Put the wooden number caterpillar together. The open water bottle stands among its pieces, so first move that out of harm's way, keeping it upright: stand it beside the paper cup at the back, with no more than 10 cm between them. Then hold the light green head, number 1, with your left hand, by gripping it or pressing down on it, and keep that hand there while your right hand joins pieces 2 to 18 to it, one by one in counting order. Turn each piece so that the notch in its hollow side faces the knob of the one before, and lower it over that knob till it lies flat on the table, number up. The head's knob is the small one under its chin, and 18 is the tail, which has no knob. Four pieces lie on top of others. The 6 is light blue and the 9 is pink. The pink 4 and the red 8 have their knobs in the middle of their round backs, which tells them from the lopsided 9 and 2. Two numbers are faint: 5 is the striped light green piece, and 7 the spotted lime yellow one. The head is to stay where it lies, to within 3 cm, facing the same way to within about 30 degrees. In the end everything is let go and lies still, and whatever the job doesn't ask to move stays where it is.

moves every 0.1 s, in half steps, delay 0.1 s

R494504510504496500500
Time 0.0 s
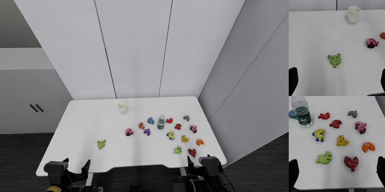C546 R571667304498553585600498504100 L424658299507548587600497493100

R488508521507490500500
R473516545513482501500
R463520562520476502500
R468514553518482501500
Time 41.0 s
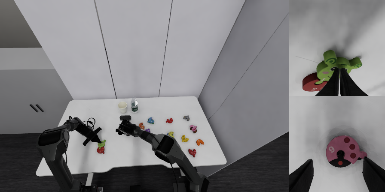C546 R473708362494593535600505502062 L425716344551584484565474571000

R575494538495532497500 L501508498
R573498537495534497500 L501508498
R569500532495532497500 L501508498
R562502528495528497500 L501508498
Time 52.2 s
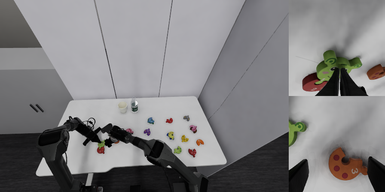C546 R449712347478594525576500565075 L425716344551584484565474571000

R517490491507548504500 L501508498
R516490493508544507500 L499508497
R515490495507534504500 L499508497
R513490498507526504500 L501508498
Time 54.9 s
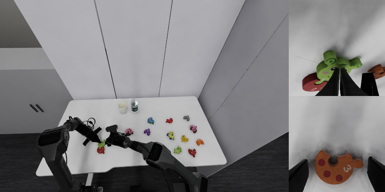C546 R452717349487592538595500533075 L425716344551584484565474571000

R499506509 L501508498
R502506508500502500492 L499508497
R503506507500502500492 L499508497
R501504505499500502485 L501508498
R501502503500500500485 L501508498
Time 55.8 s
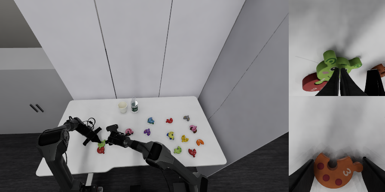C546 R453717351487592538595500532060 L425716344551584484565474571000

R498494499499500502492 L499508497
R498486499 L499508497
R499472497502500504490 L501508498
R499458497503500507490 L501508498
R501460498503500507490 L499508497
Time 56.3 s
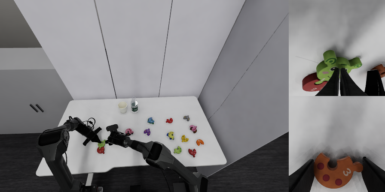C546 R453716351487592538595501531060 L425716344551584484565474571000

R498470499 L499508497
R498484499 L499508497
R501490498 L501508498
R501492498 L501508498
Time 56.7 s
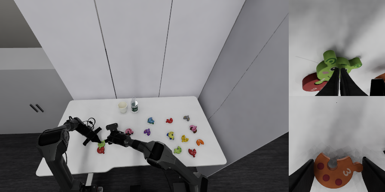C546 R452713351485591539595502532060 L425716344551584484565474571000

R501490498 L498508499
R500490500 L499508497
R500492500 L501508498
R500496500 L499508497
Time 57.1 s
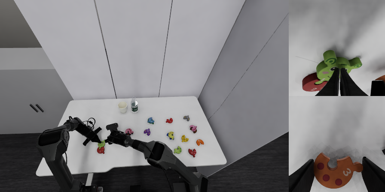C546 R453712350484591539595503532060 L425716344551584484565474571000

L499508497
L499508497
L501508498
R494496494499494497490 L501508498
R489492487499490497490 L499508497
R480484474498480496490 L499508497
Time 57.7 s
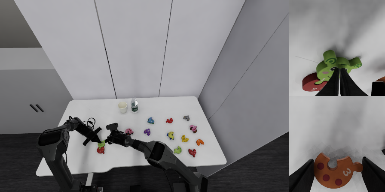C546 R453712350484591539595503532059 L425716344551584484565474571000

R472478460496472495490 L499508497
R465474446492462493490 L501508498
R458474438492458493490 L501508498
R457480435493454491490 L499508497
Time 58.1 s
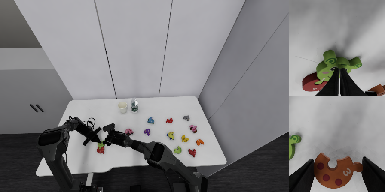C546 R449708346480592535589502545059 L425716344551584484565474571000

R457492435493454491490 L499508497
R460504434492454490490 L501508498
R460512434492454490490 L501508498
R462512435492454490490 L499508497
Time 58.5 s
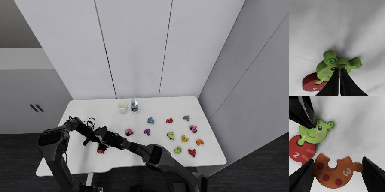C546 R441705337475593527576501565059 L425716344551584484565474571000

R464510439492458493490 L499508497
R476510451494468494490 L501508498
R481508458496472495490 L501508498
R482508464496476495490 L499508497
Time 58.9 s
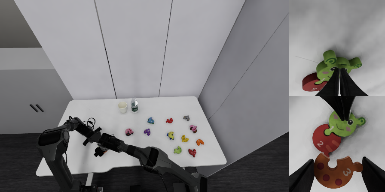C546 R436705329472594520561502579059 L425716344551584484565474571000

R485508470497480498490 L499508497
R490514478495488497490 L501508498
R496520484496494495490 L501510498
R499522490496496495490 L499508497
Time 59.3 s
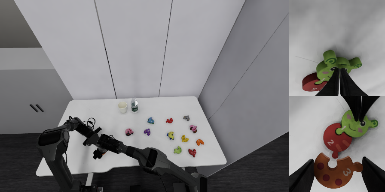C546 R434706327471594517555502584059 L425716344551584484565474571000

R499524495496496495490 L499508497
R499518495498496496490 L501508498
R500516493 L501508498
R501516494 L499508497
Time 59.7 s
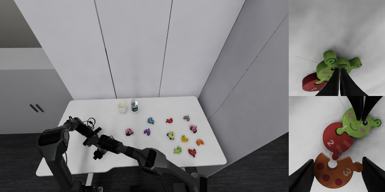C546 R434708327472595516554502584059 L425716344551584484565474571000

R500518496 L499508497
R500518496 L499508497
R500516496 L499508497
R500516496 L499508497
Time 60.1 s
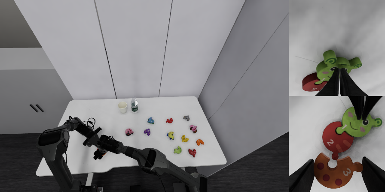C546 R434709327472595516554501584059 L425716344551584484565474571000

R500514496 L499508497
R499510497 L499508497
R498510496 L499508497
R499510497 L501508498
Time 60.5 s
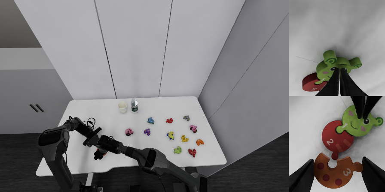C546 R435710327473595516554501584059 L425716344551584484565474571000

R499508497 L501508498
L499508497
L499508497
L499508497
